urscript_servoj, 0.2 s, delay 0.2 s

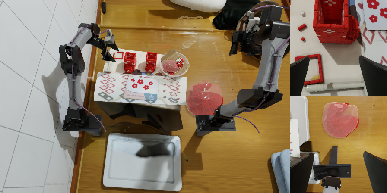R joints -12 85 110 -88 -6 -9, 271 -445 304, 47 1 -89, -1 -100 -2, 87. L joints -7 138 120 -80 61 95, 424 214 92, -17 -86 -48, -98 17 6, 87. Camera -240 6 991, 38 2 -92, 0 -100 -2
servoj([-0.2086, 1.4864, 1.9262, -1.5351, -0.1019, -0.1647]) # right
rq_move(0) # right
servoj([-0.1276, 2.4016, 2.0946, -1.3999, 1.0658, 1.6615]) # left
rq_move(0) # left

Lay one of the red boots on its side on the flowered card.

servoj([-0.1329, 2.4193, 2.1259, -1.4103, 1.1052, 1.6892]) # left
